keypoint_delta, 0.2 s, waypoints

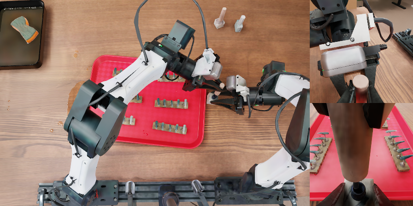R 189 807 263, -91 39 11, 14 4 99, 28. L 178 722 269, 87 33 -37, -37 -5 -93, 13. Camera 891, 0 96 29, 100 0 0

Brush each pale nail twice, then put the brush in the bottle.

R500500500505500527497498473 L485471502507499517498496493
